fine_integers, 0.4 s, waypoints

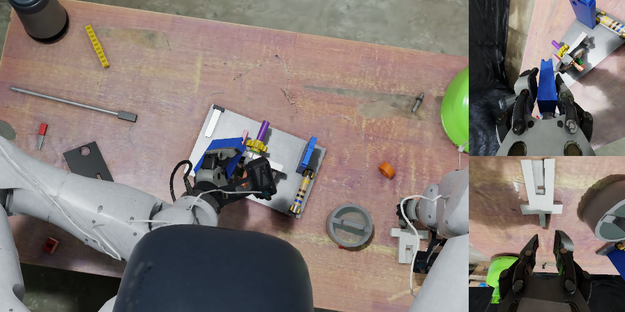R 305 -379 59, 0 0 -100, -5 100 0, 30. L 341 20 205, 69 -21 -70, -71 -38 -59, 29. Camera 181 -15 1303, 15 2 -99, 15 -99 0
30462,-37881,5874,-854,31388,-74,2996,34065,1986,20475,-21669,15802,-10756,2907

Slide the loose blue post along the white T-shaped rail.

30289,-38763,5357,-1217,31413,-61,2859,35142,3448,19847,-24785,13521,-8647,0
